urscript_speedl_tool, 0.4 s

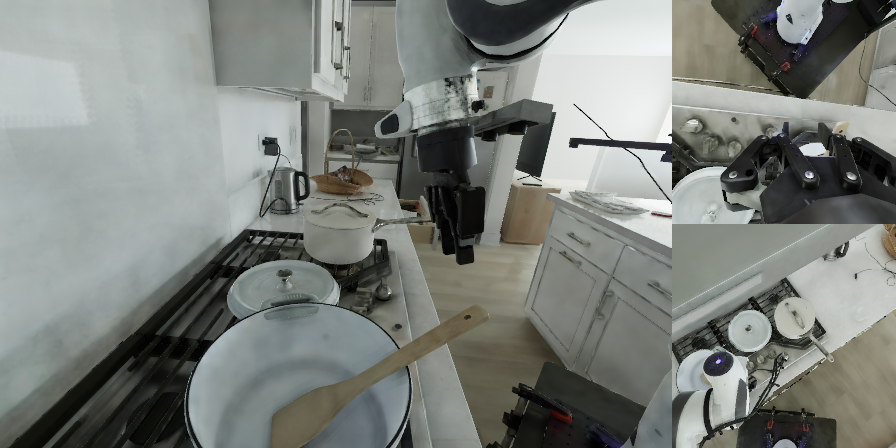R 175 175 373, 22 96 -19, 0 -19 -98, 44. Camera 426, 1 35 94, 100 -3 0

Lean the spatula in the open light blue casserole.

speedl(in_tool([0.001, 0.000, 0.000, 0.00, 0.00, 0.00]), a=5)
rq_move(125)
